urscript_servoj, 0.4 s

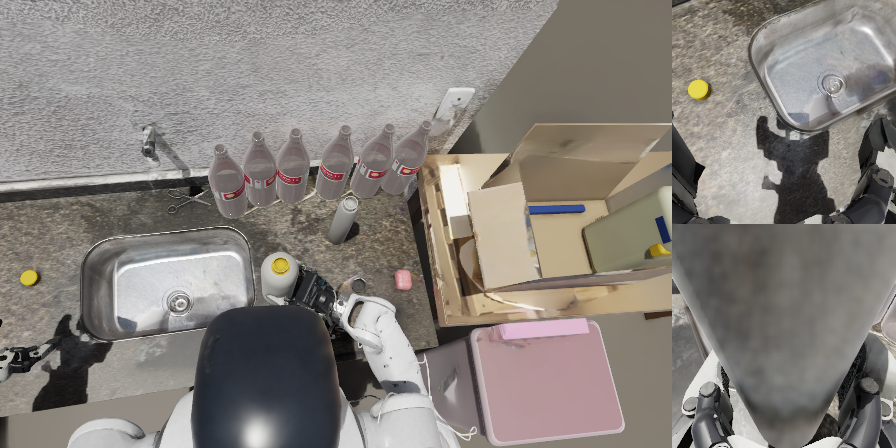R joints -100 -62 82 -131 -55 -35 26, 334 -36 149, 48 87 -9, 88 -48 1, 85. L joints 122 -65 -164 -128 -3 -41 -81, 251 454 205, 76 -31 -58, -37 -93 1, 120. Camera 102 -21 1194, 32 -15 -94, -8 -99 13
servoj([-1.7414, -1.0779, 1.4247, -2.2885, -0.9607, -0.6139, 0.4528]) # right
rq_move(75) # right
servoj([2.1265, -1.1351, -2.8583, -2.2416, -0.0545, -0.7080, -1.4142]) # left
rq_move(0) # left

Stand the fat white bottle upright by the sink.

servoj([-1.7477, -1.0803, 1.4194, -2.2655, -0.9813, -0.6279, 0.4276]) # right
rq_move(160) # right
